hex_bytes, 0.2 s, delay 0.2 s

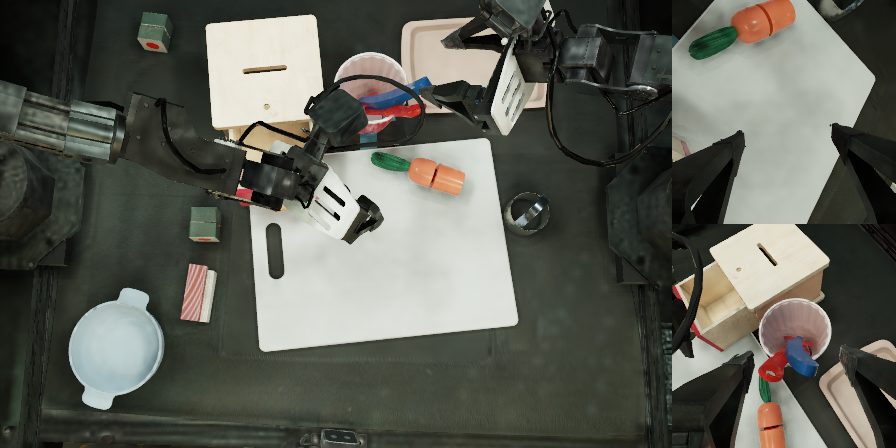R 117 637 311, -75 59 30, 42 8 90, 62. L 29 732 175, 62 78 4, 61 -45 -65, 61. Camera 864, 0 98 20, 100 0 0

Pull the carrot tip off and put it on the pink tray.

6D27C97BE8287A37D100081D8268A18FE880875021
